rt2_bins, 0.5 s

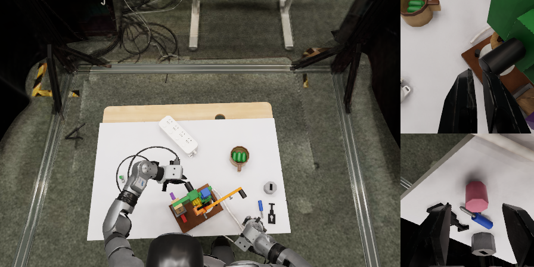R 158 -247 61, 26 -22 -94, 63 78 -1, 48. L 308 19 167, -7 -76 -65, -99 10 -1, 9. Camera 65 -42 1196, 38 0 -92, -3 -100 -1

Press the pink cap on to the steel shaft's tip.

0 130 128 124 126 128 131 99 128 128 128 128 128 128 229
